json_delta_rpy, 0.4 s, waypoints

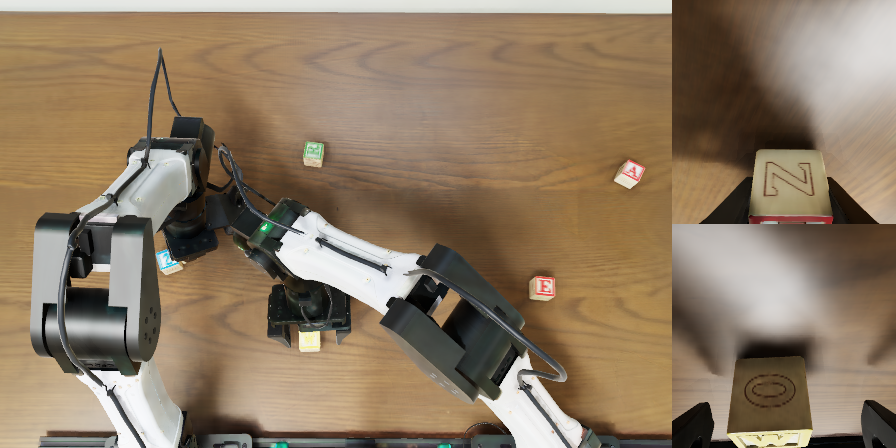R 169 69 29, -43 -5 -90, 4 -100 4, 69. L 308 267 25, -14 19 -97, -91 -42 5, 30. Camera 38 36 920, 33 0 -95, 0 -100 0

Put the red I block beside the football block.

{"right": {"position": {"x": 15.6, "y": -35.0, "z": 43.5}, "rotation": {"roll": 10.7, "pitch": -5.4, "yaw": 10.1}, "grip": 0.79}, "left": {"position": {"x": 0.5, "y": -16.0, "z": 36.0}, "rotation": {"roll": 0.4, "pitch": -2.2, "yaw": 11.8}, "grip": 0.22}}
